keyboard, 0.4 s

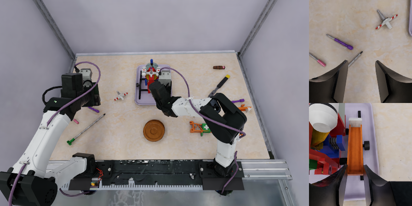R 25 763 520, 3 39 92, 100 1 -4, 29. L -305 668 404, -1 70 71, 100 1 1, 49. Camera 855, -2 87 49, 100 2 0

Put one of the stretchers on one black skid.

R> x29
